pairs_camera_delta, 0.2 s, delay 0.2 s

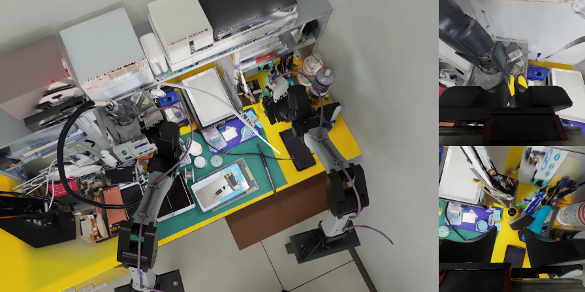R 187 -139 1446, -46 -42 78, 80 -57 16, 64. L -236 -85 1358, -55 -68 49, 82 -55 17, 20. Camera 1463, -1 -27 -96

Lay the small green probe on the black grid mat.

R: grip=+1 | L: position x=-7 y=-4 z=+9 rotation rx=+0.1 ry=-0.2 rz=-1.0 grip=-1
